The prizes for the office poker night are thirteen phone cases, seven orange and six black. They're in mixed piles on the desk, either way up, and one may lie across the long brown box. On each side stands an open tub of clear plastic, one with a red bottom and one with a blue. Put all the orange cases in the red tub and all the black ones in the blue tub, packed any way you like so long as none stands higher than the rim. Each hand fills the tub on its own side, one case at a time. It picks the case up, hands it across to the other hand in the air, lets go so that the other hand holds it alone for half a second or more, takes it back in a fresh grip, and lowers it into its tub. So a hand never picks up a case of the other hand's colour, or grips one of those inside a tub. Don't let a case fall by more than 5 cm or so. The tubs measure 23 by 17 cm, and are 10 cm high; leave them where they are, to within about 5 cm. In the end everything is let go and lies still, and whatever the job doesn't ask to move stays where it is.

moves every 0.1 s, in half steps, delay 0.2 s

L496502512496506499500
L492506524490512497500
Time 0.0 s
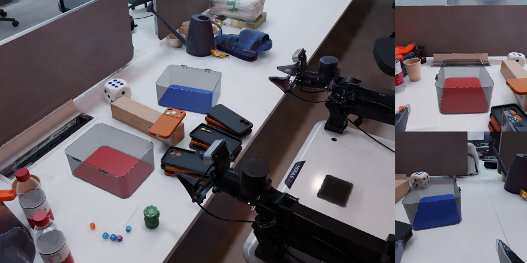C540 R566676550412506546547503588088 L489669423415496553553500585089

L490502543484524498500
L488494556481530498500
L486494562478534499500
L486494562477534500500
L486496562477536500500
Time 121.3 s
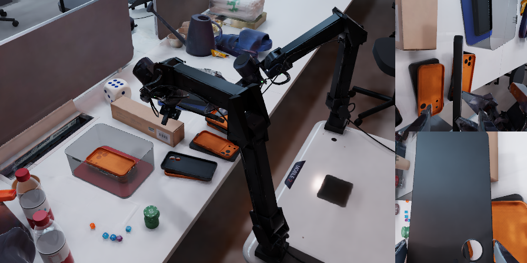C540 R507682492423561482539568562080 L486665485523570567534429562045

R498490493498496503490
R496490492498496503490
R496490492496496505490
R495490494496496505490
R495490494496496505490
R498490493498496503490
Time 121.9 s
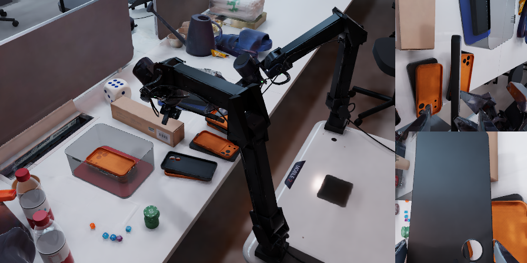C540 R507682492423561482539568562080 L486665486523570568534429562045

R498490493498496503490
R498490493498496503490
R498490493498496503490
R497494498 L505514514500502500488
R497498500499500502490 L507530528501504498488
L509536532501504498494
L507530530
L507524528501502498500
L506524525
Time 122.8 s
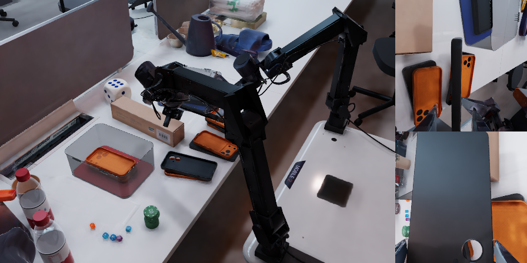C540 R507682492423561482539568562080 L488672491526569568534428560034

L504516515
L503510512
L503510512
L505512514
L504514511
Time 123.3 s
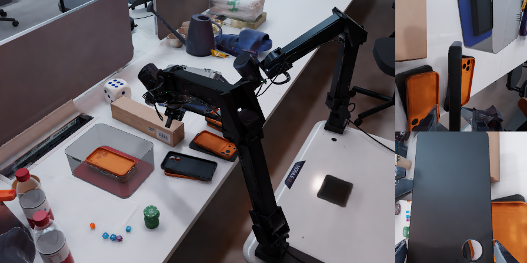C540 R507682492422560482539568562080 L489675495527568568534427560034

L501510506
L500510507
L501512508
L502510507
L500506503499500502465
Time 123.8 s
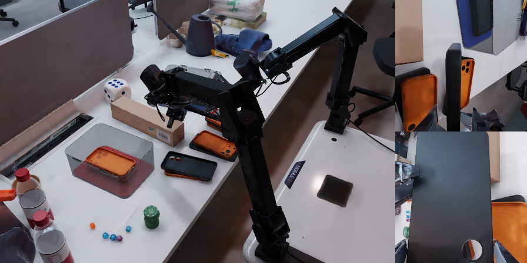C540 R507682492422560482539568562080 L490678497527568568534427560034

L497502500500500503465
L498502499499500502481
L498502499499500502488
L498502499499500502488
L498500499499500502488
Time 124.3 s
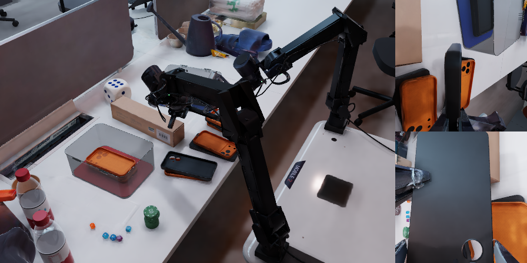C540 R507682492422560482539568562080 L490678497527568568534427560012

R500500500500500500514 L497498498
R500500500500500500509 L496498495
R501500498501500498506 L496498495
L497498498
L498496499
hold
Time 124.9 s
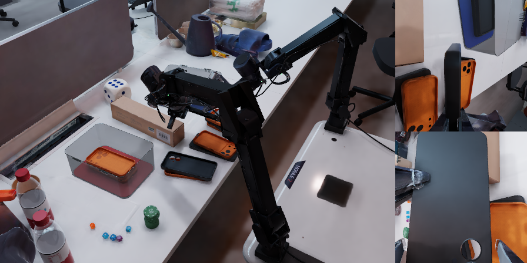C540 R507682493422560482539568562087 L489678497527568568533427560012

hold
hold
hold
hold
hold
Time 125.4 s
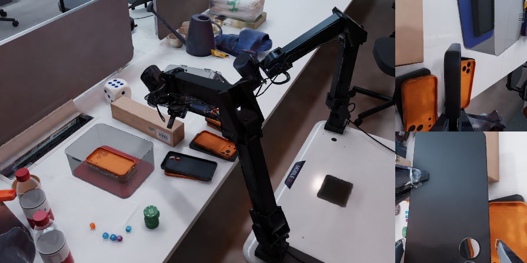C540 R507682492423561482539568562087 L489678497527568568534427560012

hold
R493500502498498499500
R486500505494496498500
R482502507492492497500
R480502507494492495500
R485502504494492495500
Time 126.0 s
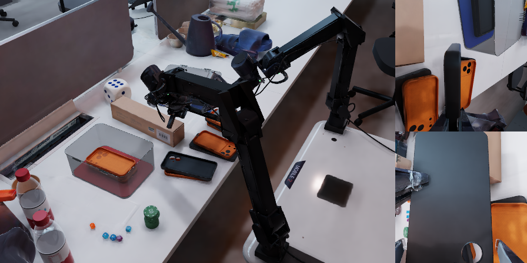C540 R504682493424561480539569561087 L489678497527569567534428560012

R490502500495492496500
R496502499497494498500
hold
hold
hold
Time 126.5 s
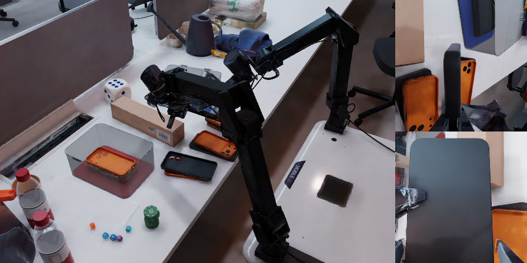C540 R502682494426562476539570560087 L489678497527569567534428560012

R501498498500498500480
R501500498500498500480
R500500500500500500487
R500500500500500500487
R500500500500500500488
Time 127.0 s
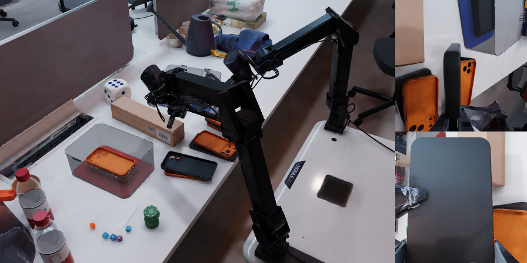C540 R502682494426562475539570560081 L489678497527569567534428560012

L500500500500500500538
L500500500500500500538
L500500500500500500529
L500500500500500500509
R499486512507498498490 L495482484500500500540
R496472522512496494490 L488466466500500500540
R494478541518494493490 L503464462496498512525
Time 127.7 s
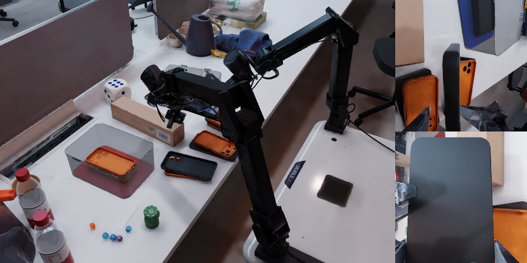C540 R502682494427563475539569561081 L489677496527569567534428560063

R498494556520492490490 L526470469492498521506
R497510568522490487490 L530488487491500518500
R496512572522490487490 L518506499493500510500
R495512574523490490490 L509516502494498505500
R498510549516492492490 L505510504496496505500
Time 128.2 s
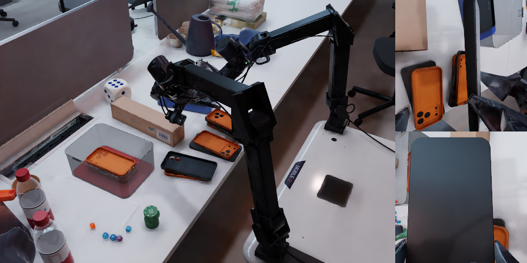C540 R499678508432571482540556572081 L492671491519574564542434563087

R497510548516492492490 L506504505498498506500
R495510556517490490490 L508504506498498506500
R495510556516492492490 L508506506
R497510560517492490490 L508506506498498506500
R493510562520490490490 L506506505498496506500
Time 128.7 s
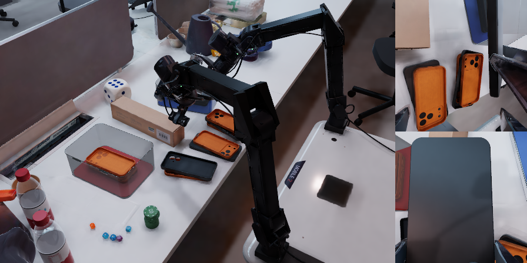C540 R497680523437577489539543581080 L494673492516576562544438565087

R496508552517492490490 L506504505498498506500
R499510559517494490490 L525516514494496515500
R497510565520492490490 L545530524489496524500
R497510558517494490490 L545526526490496523500
R499512562520494490490 L540526527491492526500
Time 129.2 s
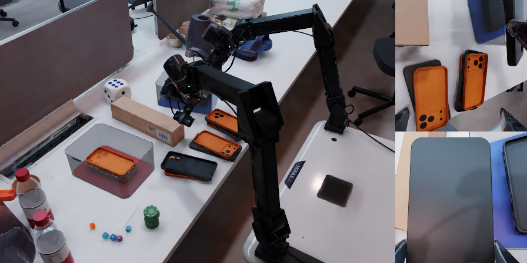C540 R495682537443582496536529589080 L501677494509581558549446568087

R497510565521492488490 L540530527490490530500
R495508556517492490490 L539526524491494526500
R499514559517494490490 L536528525491494526500
R497520565518494489490 L537536528488490529500
R496520555517494490490 L539534524488492526500
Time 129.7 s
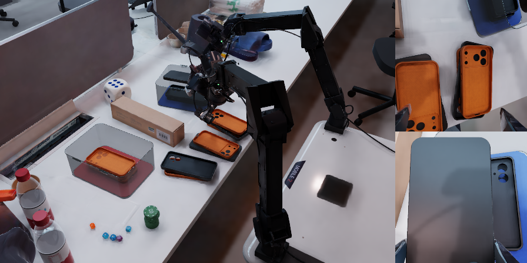C540 R493684553449586506533513594080 L513684501489585551559464573087

R501534546514494491490 L539532524488492526500
R499544544513496492490 L538532526488492529500
R495542536511496496490 L536530522488492526500
R498552523507498498490 L534530518489492524500
R500564510 L531528518489492524500
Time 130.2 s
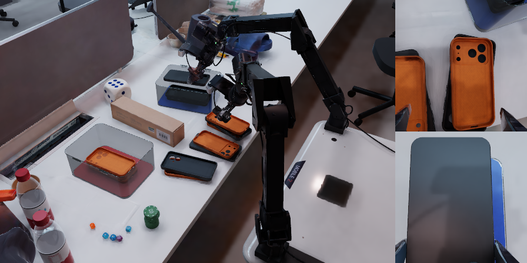C540 R492693564453588513530502595080 L525691508471586542563484576087

R499572504 L532530517489492524500
R499552504 L524536511490494520500
R496528505 L514538508494494518500
R498510503503500502514 L503532502496494512500
R500504503502500501508 L499520502500494507500
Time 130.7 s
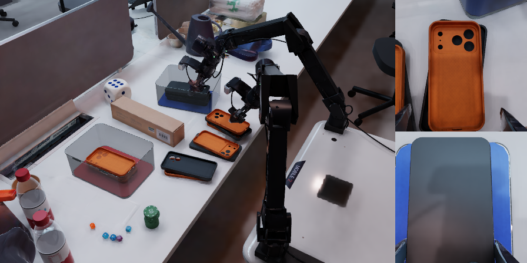C540 R492705564454588513529501596080 L533699511459584536563498578087

R503504502501500498506 L493514502501496506500
R503502502 L494516501501496506500
R504474501 L494514498
R504448501 L494508498
R504434501 L494504498
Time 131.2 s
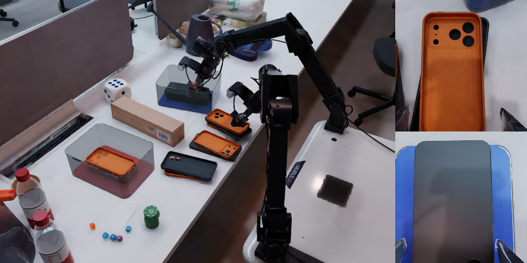C540 R492703564454588514528500596087 L533702512457583535562499578087

R507434500 L494504498
R509444502 L494504498
R510456500 L494504498
R510464500 L494502498
R509478502 L494502498
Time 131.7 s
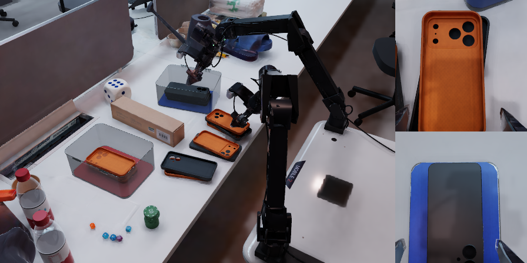C540 R491691565453587514529500596087 L533702512457583535562499578087

R507482500 L497502498
R507482500 L497502498
R506482502 L497502498
R507484500
R506484499
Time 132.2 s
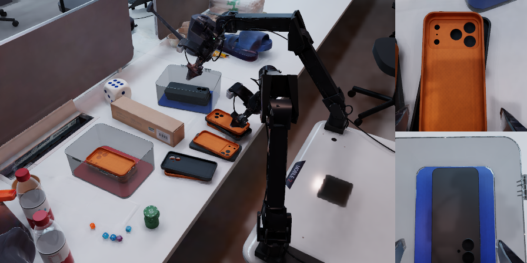C540 R491686565453587514529500596087 L533703512456583535562499579087

R504486501
R506494502
R507502500
R507504500
R504502501
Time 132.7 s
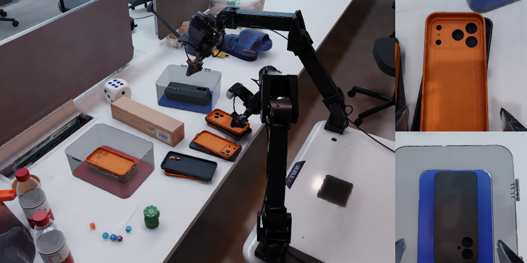C540 R491683565453587514529500596087 L533703511455582535561500579087

R504504501
R504504501
R504504501
R504504501
R504504501
R504504501
R504502501
hold
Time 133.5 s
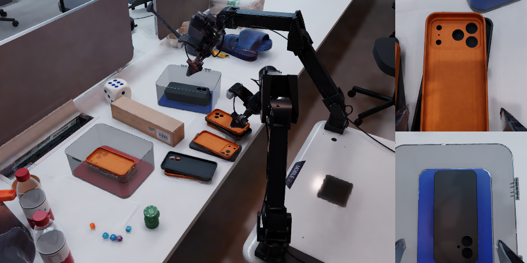C540 R492683565454587514529500596087 L533703511455582535561500579087

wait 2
L501512498
L501522498503498502500
L501528498
L503526500505498504500
R503494482492502501500 L502512501
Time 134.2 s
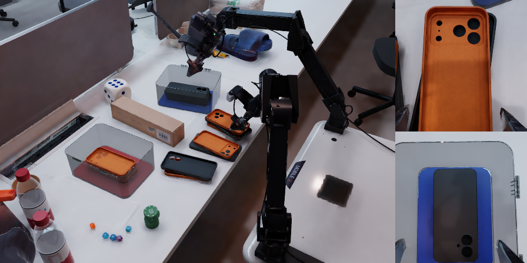C540 R492683565454588514529500596087 L533707511454582535561500580087

R506490462484502501500
R509482442477502500500 L499496504503500500474
R508474429472500501500 L499498502502500501474
R508472426469500502500 L499482502500500500485
R510472430469502502500 L497468500500500500488
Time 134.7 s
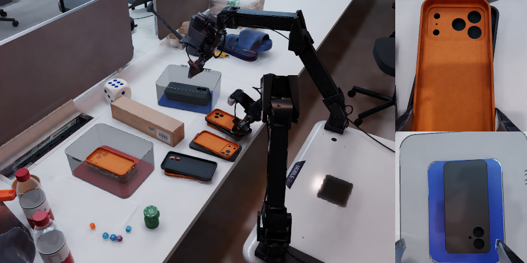C540 R494682555456590503531512594087 L533708511453581536560500580074

R510472430470502503500 L490444493506500495488
R510472430470502503500 L482426484512498491488
R506480449479502502500 L486442489510498493490
R507482450479502502500 L479464482516498489490
R509480442474502501500 L471476468520500483490
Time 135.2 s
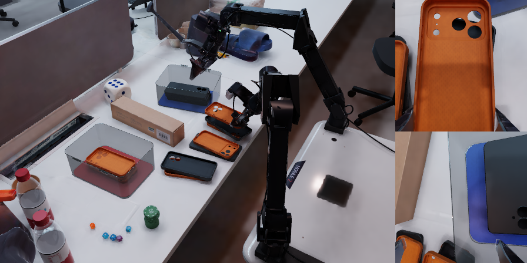C540 R496677542455588487533530589087 L530697509455580540559493581074

R509474427470500503500 L459464472528498479490
R509472424469500502500 L458458479533498480490
R509472427469502502500 L466464479533498480490
R511472428469502502500 L467464478531500478490
R507474433470502503500 L464462478533500480490
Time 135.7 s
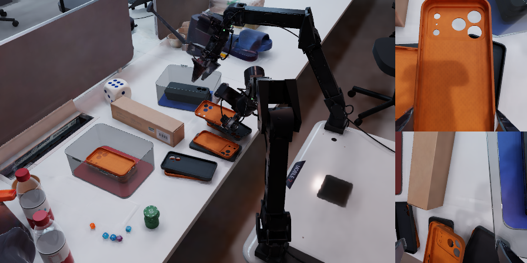C540 R498674529455585471535546582087 L522693500464578552553472580074

R505474436473500502500 L464460478533500480490
R504476445476500502460 L470464483529500482490
R504478451478500503460 L477468488526502485490
R504478458480500503472 L483472490522502487490
R503478460482500504491 L483472490522500487490
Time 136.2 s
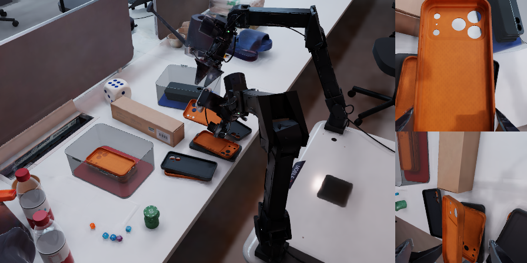C540 R501670517455579457537560571054 L513687493472570566544448573074

R504482465485500504500 L484472491521500488490
R502484471488500503500 L486474492520502490490
R499486482492500504500 L493480500512504494490
R499486482492498504500 L494482501511504496490
R501484478490498503500 L496482499511502496490
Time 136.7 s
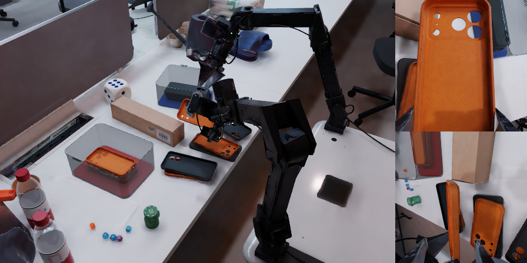C540 R501669511454575452538566565045 L508684490477564573538437568074

R502486481493498502500 L496482502511502496490
R503486480492498504500 L496482502511502496490
R501486478490498503500 L496482499512502497490
R499486482492498504500 L497482500510502497490
R500488487495498504500 L496480502510502497490
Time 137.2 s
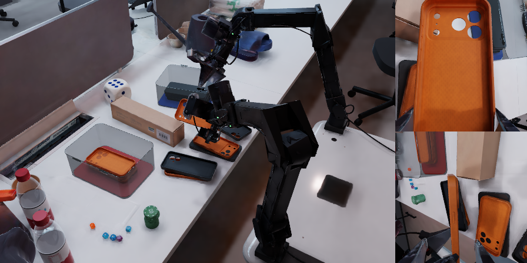C540 R502668509454573449539568562045 L507683488477562575535433566074

R499488492 L493480500511504496490
R499490492 L497482500510504497490
R499490492 L502486504508504499490
R500490493 L505488506507504500490
R500488493 L502486507507504500490
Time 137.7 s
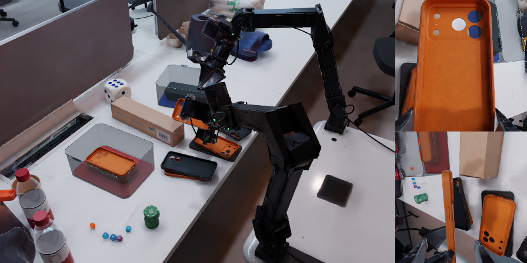C540 R502668508454572449539568562045 L505682487478560577533431564074

R499488492 L502486507506504499490
R499490492 L502486507506504499490
R499490492 L504486505
R499490492 L504486505
R500488493 L502486507
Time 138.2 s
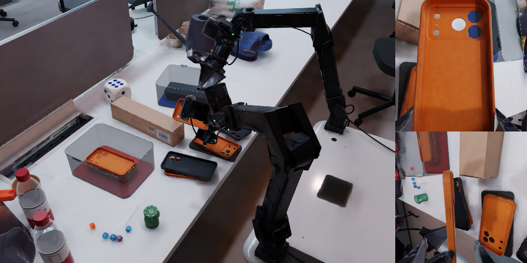C540 R502668508454572449539568562045 L505682487479560577533430563074

R499488492 L502486507
R500490493 L504486505
R499492494 L504486505
R499492494 L502486507
R499492494 L502486507
R499492494 L504486505
R499492494 L504486505
R499492494 L502486507
R499492494 L502488507
R499492494 L504488505
R501494496 L502486507
R500494497 L502486507
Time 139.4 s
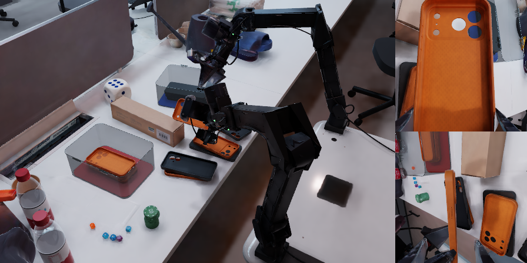C540 R502667507454572448538569561045 L505682487479560577533430563074

R498496499 L504486505
L504486505
L504488505
L502486507
L504486505
R490514490498498499488 L502490504503502500490
R481528478497496500488 L502496501502500501490
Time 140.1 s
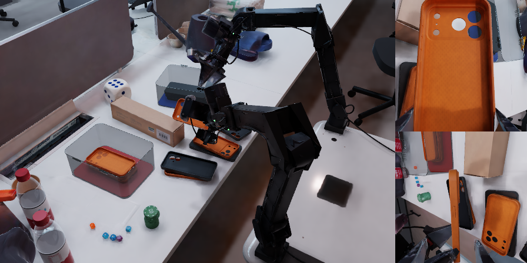C540 R502666507453571447537570561045 L505682487479560577533430563074

R476536475497496500494 L502494501
R480538477 L500492503
R482534481500498500500 L502490504
R482532484 L502490504
R487524490 L502490504
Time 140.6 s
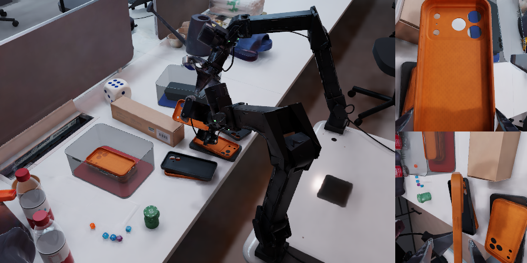C540 R497672502454570445535571561034 L505682487478561576533431564074

R490522493 L502490504
R492520494 L502490504
R490524493 L502492504
R491524496 L500492503
R494520498 L500494503
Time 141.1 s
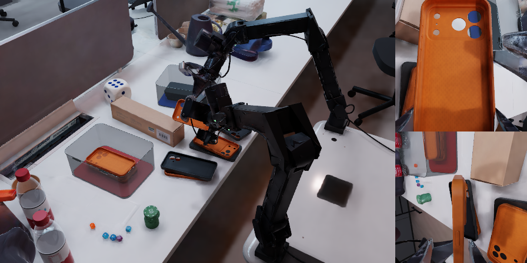C540 R495675499454569444534572561034 L505682487478560577533431564074

R494520498 L500496503
R492520497 L500496503
R494518498 L500496503
R496514502501500498466 L500496503
R498512503501500498466 L500496503
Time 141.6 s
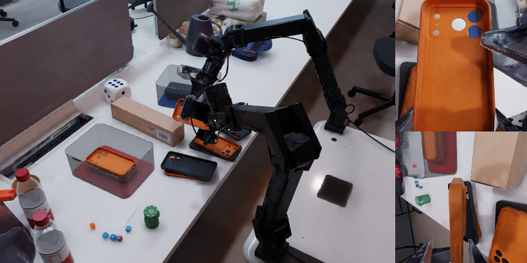C540 R494677497454569444534572561034 L505682487478560577533431564074

R499510504501500498481
R500506500500500500490 L503498502
R501506498500500500490 L503498502
R498506499500500500490 L503498502
R500502503 L505498504501504498515
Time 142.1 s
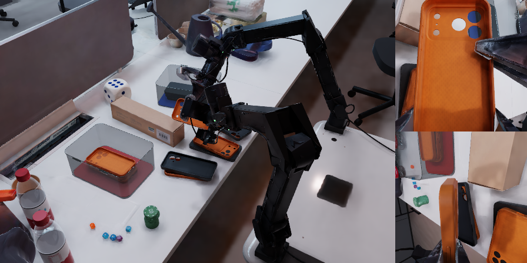C540 R494678498454570444534571561010 L505682487477560577533431564074

R502500504 L505496504501504498515
L503498502501502498510
L497502498
L495502496
L495502496
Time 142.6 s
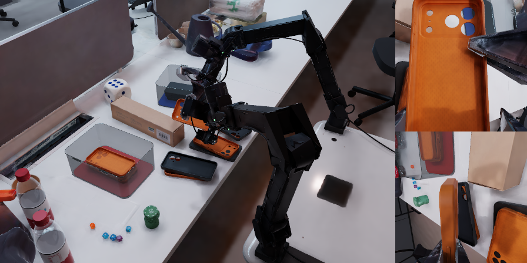C540 R494678498455570445535571561010 L506681488480559578534429562087

L495504496
L495504496
L495504496
L495504496
L495504496
L495504496
L497504498
L497504498
L500502497
hold
L494504501497502498500
L488506503496504495500
L484506505496506492500
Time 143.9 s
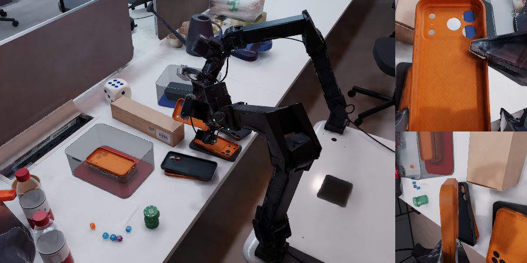C540 R494678498454570445535571561010 L504681488480559578533429562087

L485506506496508492500
L491506506496506492500
L492506504496506495500
L497504500498504496474
L502504501498504499474
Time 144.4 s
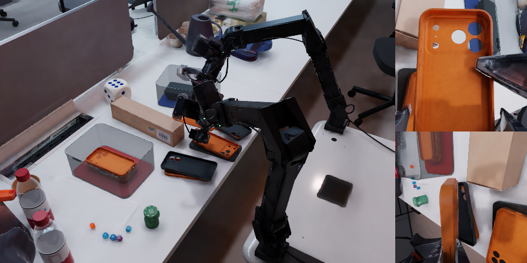C540 R494678498454570445535571561010 L501681489485562577532429563087

L503504500498502499486
L503504500498502499488
L503504500498502499488
L503504500498502499488
R500500500500500500540 L503504500
R500500500500500500540 L503504500
R500500500500500500530
